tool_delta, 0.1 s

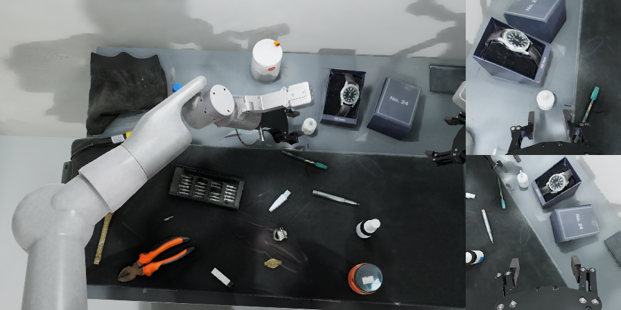R 393 1006 302, -48 82 31, 54 0 84, 71. L 131 1147 376, 70 71 12, 17 0 -99, 38. Camera 1208, 0 97 26, 100 0 0

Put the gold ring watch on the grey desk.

R500500500500500500500 L500500499500500500501
